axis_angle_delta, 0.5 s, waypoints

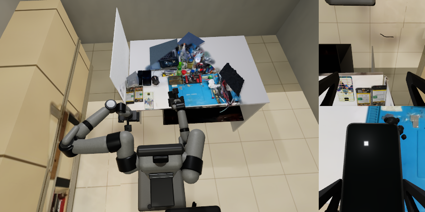R 535 -149 60, 64 9 -77, 14 -99 1, 78. L 308 187 217, 0 3 -100, -1 100 3, 89. Camera -158 4 1315, 46 -2 -89, -6 -100 -1

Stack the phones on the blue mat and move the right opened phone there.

right position: 0.5 -3.4 -0.2; rotation: 0.20 0.20 -0.96 1.9; gripper: 3.7
left position: 0.1 0.0 0.0; rotation: 0.58 -0.75 0.31 0.4
